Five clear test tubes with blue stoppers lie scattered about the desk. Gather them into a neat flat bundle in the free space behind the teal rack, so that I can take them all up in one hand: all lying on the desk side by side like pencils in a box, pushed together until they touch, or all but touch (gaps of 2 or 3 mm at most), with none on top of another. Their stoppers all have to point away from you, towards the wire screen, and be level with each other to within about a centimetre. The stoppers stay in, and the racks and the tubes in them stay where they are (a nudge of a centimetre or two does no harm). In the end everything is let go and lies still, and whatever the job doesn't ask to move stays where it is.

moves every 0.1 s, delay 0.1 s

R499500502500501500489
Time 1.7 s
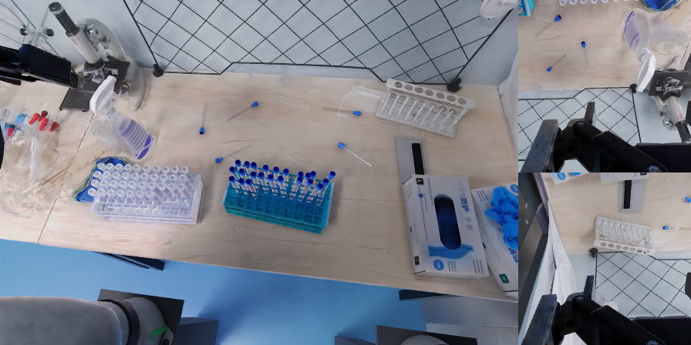C565 R600583305507586550401501513088e566545158 L417587326505588547401500511088e417544176

R497500505499503500489
R490500516497510501478
R484500527495517501489
R475501542492526502478
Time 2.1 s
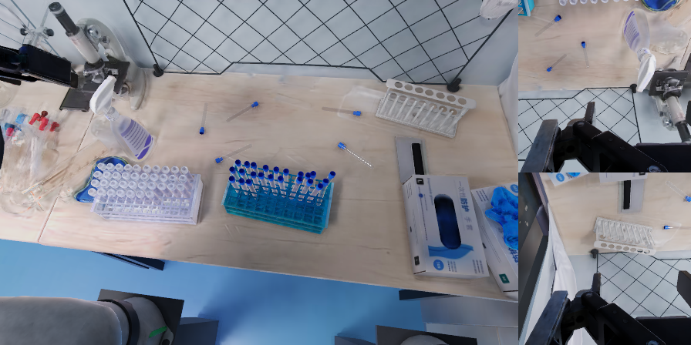C565 R597583307510587548402501519065e564542161 L417587326505588547401500511088e417544176

R471502555490532503489
R469514565488536506490
R467526570487538508500
R467544571487539510500
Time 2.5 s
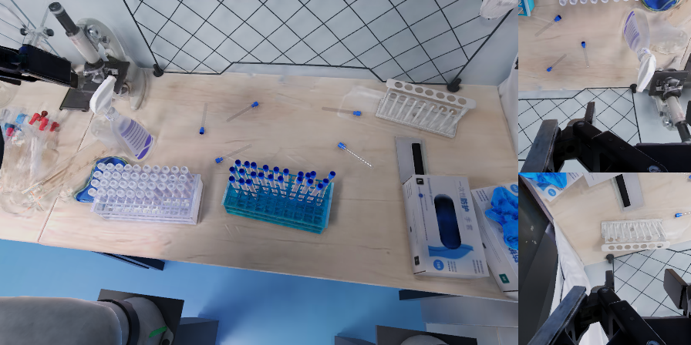C565 R587586320523591536414502550054e559530178 L417587326505588547401500511088e417544176

R465556571488539512500
R463564570490539513500
R463567568491539514500
R463567568492539514500
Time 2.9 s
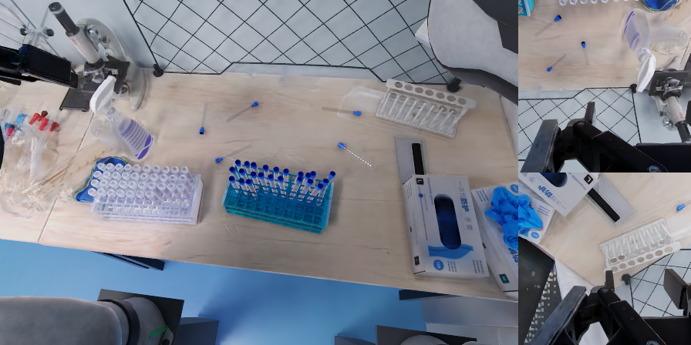C565 R576605338523596517440500580054e560520209 L417587326505588547401500511088e417544176

R465566569493538513500
R465567570494539513500
R465568570495539513500
R465570568496538513500
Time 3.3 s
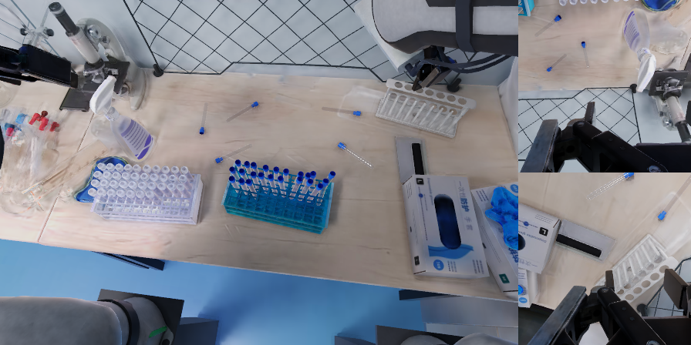C565 R565625356515599505475499597054e570521240 L417587326505588547401500511088e417544176

R465570566497536512500
R468571559498531510500
R472571553500527508500
R480570541501520505500
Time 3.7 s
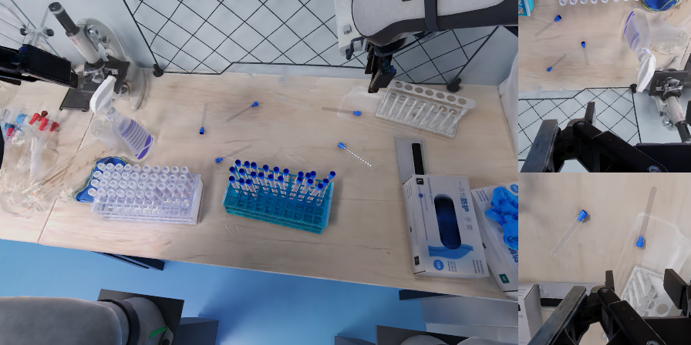C565 R555647371502600499509501600054e580532265 L417587326505588547401500511088e417544176

R486568532501514503500
R493560522501509501500
R497553516501505499500
R500540512502503498500
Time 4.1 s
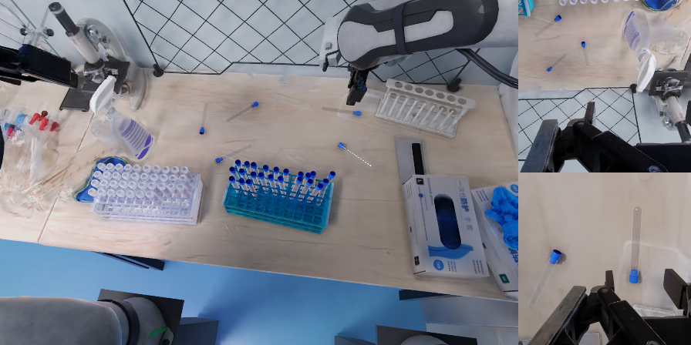C565 R551667377498600498520502598054e582542278 L417587326505588547401500511088e417544176

R500530510502501498500
R501517509
R501508508
R502502508502501498500
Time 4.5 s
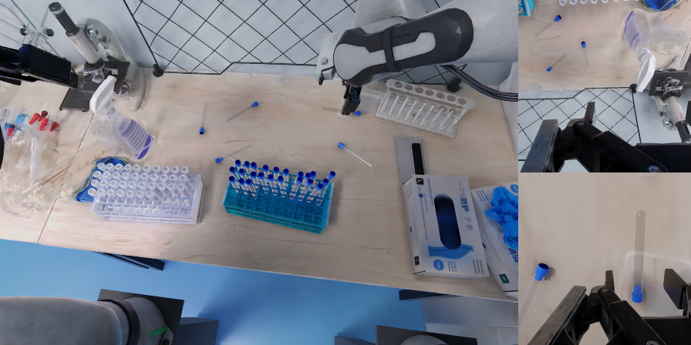C565 R551675377498600498521502598054e582547282 L417587326505588547401500511088e417544176

R501500508502501498500
R501500507502501498500
R501500507502501498500
R501500506501501498500
R501501506
R501501506
R501501506
R501501506
R501501506
R501501505
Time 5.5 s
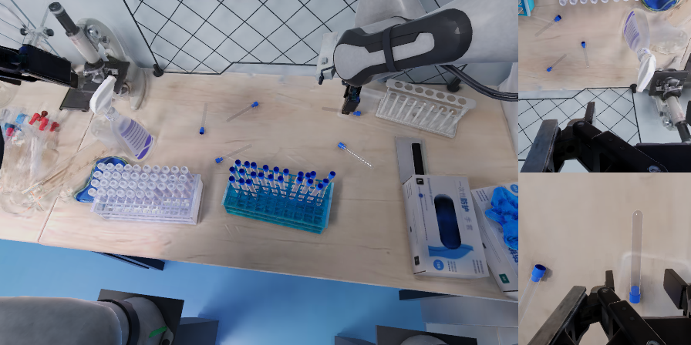C565 R551675378498600499521501598054e581547282 L417587326505588547401500511088e417544176

R501501503
hold
hold
hold
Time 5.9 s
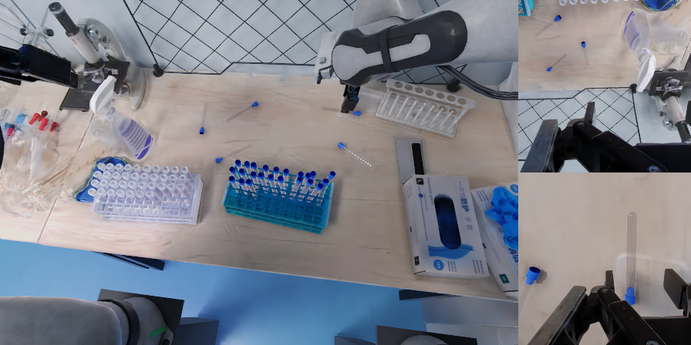C565 R551676379499600499522501598054e581548283 L417587326505588547401500511088e417544176

hold
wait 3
R500502499500500500484
R499505498500500500484
R499507498500500500484
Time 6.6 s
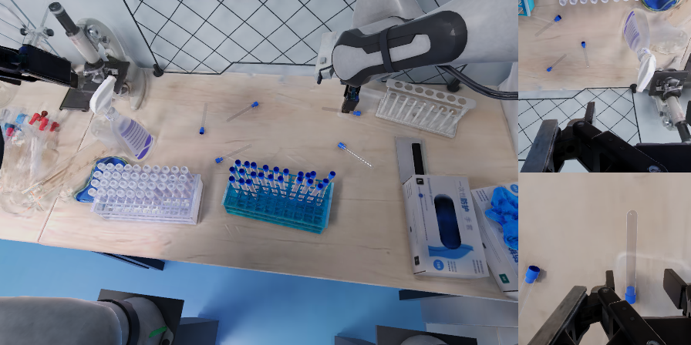C565 R552676379500600499522501598039e581548283 L417587326505588547401500511088e417544176

R498509498
R498511498
R498511499
R498511500
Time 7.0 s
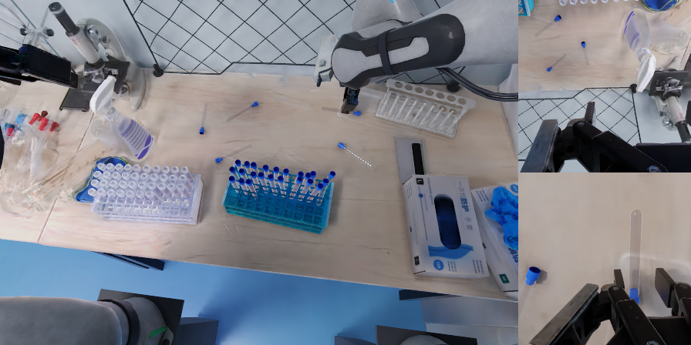C565 R552678378500600498522502598038e581549283 L417587326505588547401500511088e417544176

R498511502
R498510503
R498511503
R498511504
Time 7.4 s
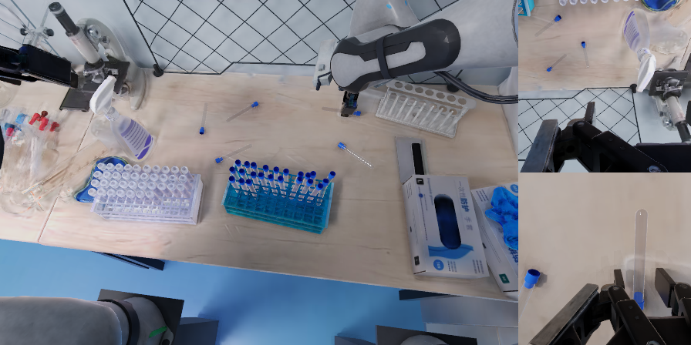C565 R552680378500600497522502598038e581550284 L417587326505588547401500511088e417544176

R498511504
R497510504
R497510504
R497510504
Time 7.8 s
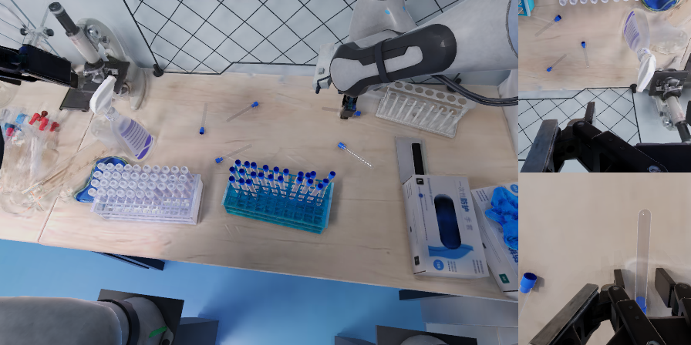C565 R552683377500600497522502598038e581551285 L417587326505588547401500511088e417544176

R498510504
R498511504
R500500500500500500500
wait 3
R500499500
R500498500
R500498500500500500462
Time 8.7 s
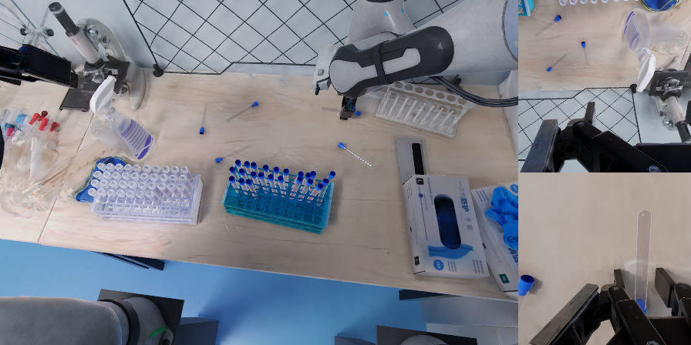C565 R552683378501600498522502598038e580551285 L417587326505588547401500511088e417544176

R499498499500500500462
R499498499500500500464
R499499498500500500480
R499499498500500500490
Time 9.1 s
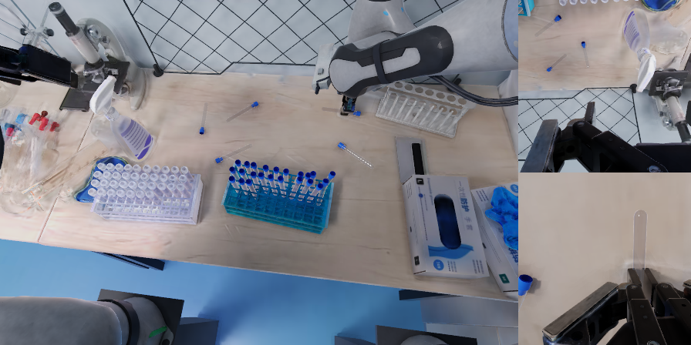C565 R552683378501600498522502598010e580551285 L417587326505588547401500511088e417544176

R499499498500500500490
R499499498500500500490
R499499498
R500499497
R500499497
R500499497
R500487497
R500475497
R500467497
R499461496499499501490
R493466490499488502490
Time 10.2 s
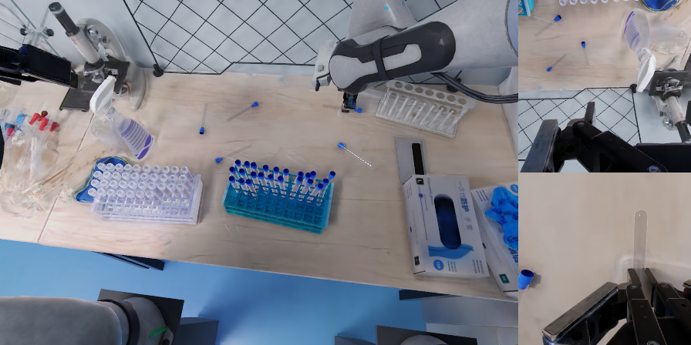C565 R553678379503600499522501598010e579549284 L417587326505588547401500511088e417544176

R486474484499477503490
R478484475498459503490
R474491467498446503490
R473494464499437503490
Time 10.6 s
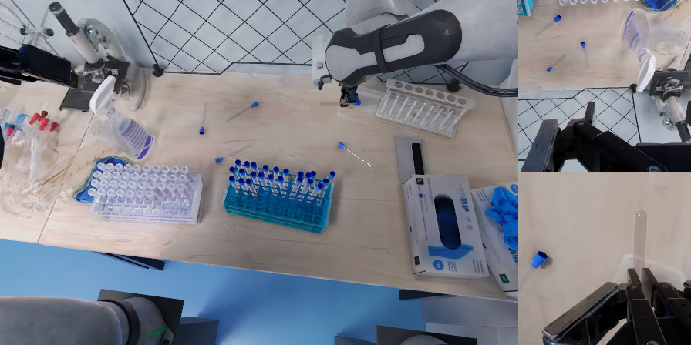C565 R547673376502600498489502599010e579545281 L417587326505588547401500511088e417544176

R475494464500432502490
R476494466501430502490
R476493467502430502490
R478493469502434503490
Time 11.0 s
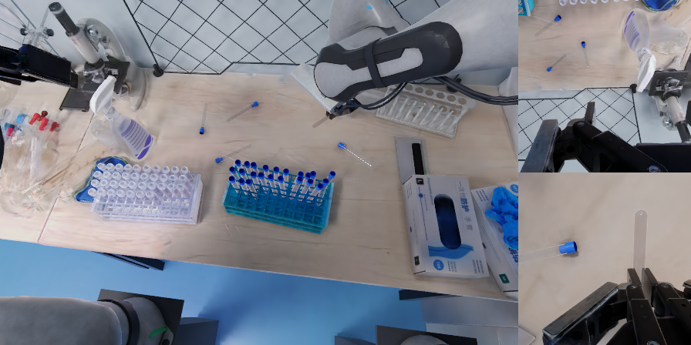C565 R537673366502600497428503569010e579543278 L417587326505588547401500511088e417544176

R480492472502439503490
R486501478502452502490
R491509484502464502490
R496513490503477501490
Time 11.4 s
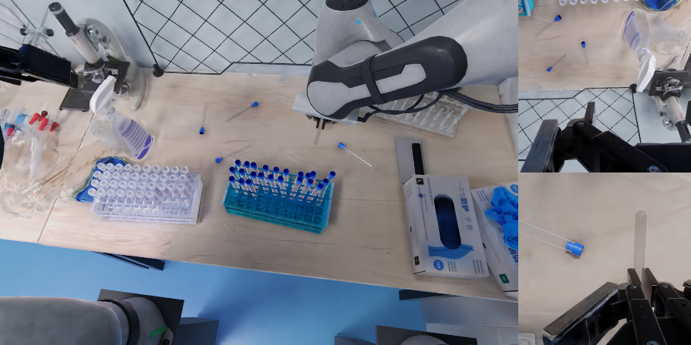C565 R532674359502600498403502523010e580542277 L417587326505588547401500511088e417544176

R497514494502486502490
R497513499502493503490
R498513502502495503490
R498513504502497503490
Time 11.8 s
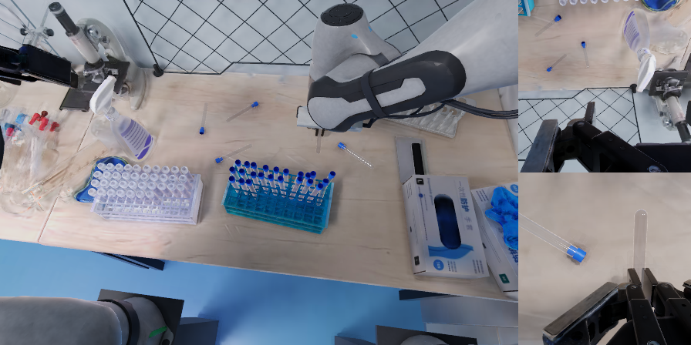C565 R531678357502600498401502514010e580542278 L417587326505588547401500511088e417544176

R498513503502497503490
R497511503501497502490
R496509503502497502490
R496506504502497502490
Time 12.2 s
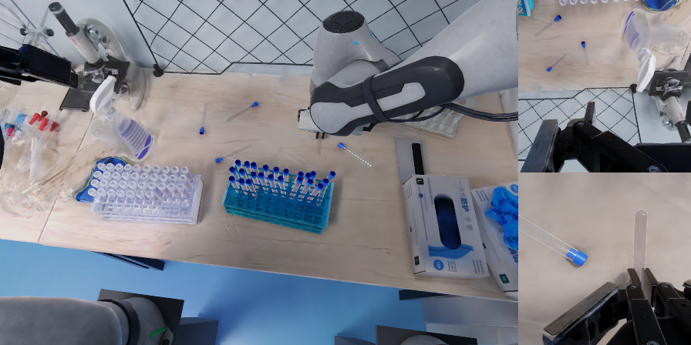C565 R532681357502600498401502514010e581544279 L417587326505588547401500511088e417544176

R496504505502498502490
R496503505502498502490
R496502505502498502490
R496502505502498502490
R496502505502498502490
R496502505502498502490
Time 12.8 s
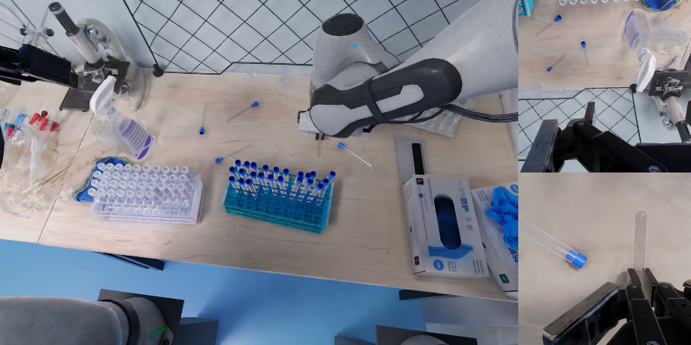C565 R532681357502600499401502513010e581544279 L417587326505588547401500511088e417544176

R497502504
R498502503
R499501502
hold
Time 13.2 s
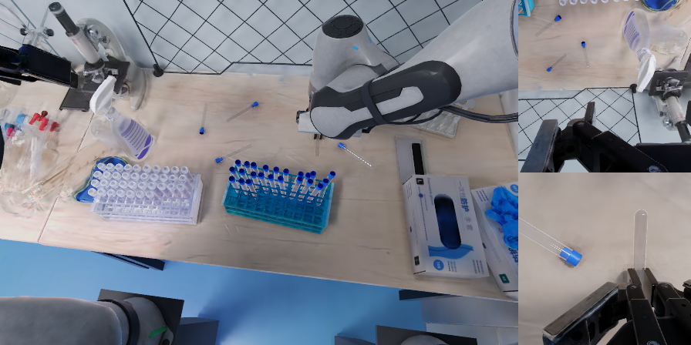C565 R531682358500600500401500512010e581544280 L417587326505588547401500511088e417544176

hold
hold
hold
hold
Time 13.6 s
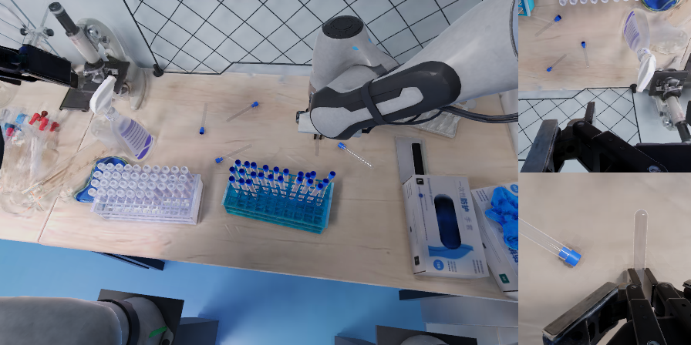C565 R531682358500600500401500512010e581545280 L417587326505588547401500511088e417544176

hold
hold
hold
hold
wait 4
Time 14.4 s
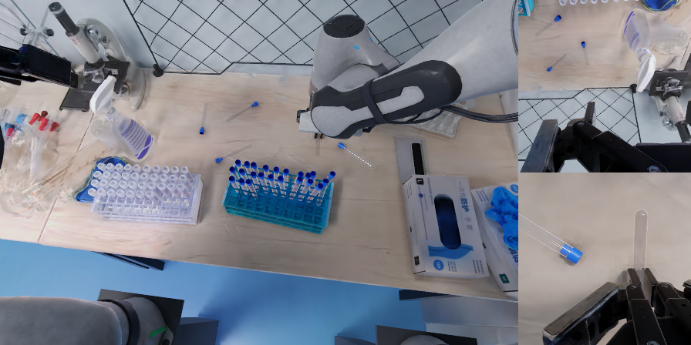C565 R531682358500600500401500512010e581545280 L417587326505588547401500511088e417544176

R499502499
R499504499
R499504499500500500514
R499503500500500500509
R500502501500500500509
hold
